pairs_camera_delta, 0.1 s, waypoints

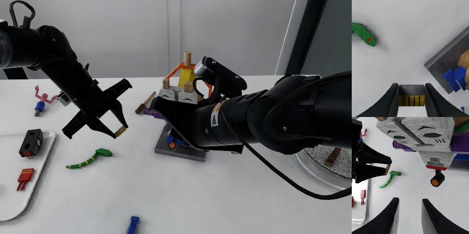R 3 25 423, -48 15 87, 82 44 38, 21. L -133 25 544, 40 64 66, 72 -67 21, 27. Camera 470, -1 -76 -65

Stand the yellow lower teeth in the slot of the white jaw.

R: position x=-4 y=-3 z=-1 rotation rx=-6.5 ry=+3.3 rz=-0.3 grip=-1 | L: position x=+59 y=+6 z=-46 rotation rx=-6.7 ry=+3.2 rz=-13.8 grip=-27
